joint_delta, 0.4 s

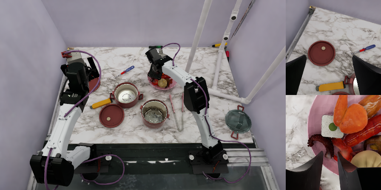R joints 30 137 121 -48 14 48, 483 -37 49, 48 0 -88, -30 -94 -17, 28. L joints -7 62 57 -12 -20 -10, 362 318 286, 93 24 -27, 27 -96 9, 86. Camera -169 51 972, 49 -2 -87, -1 -100 1

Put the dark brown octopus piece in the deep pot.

R502512491523504507499
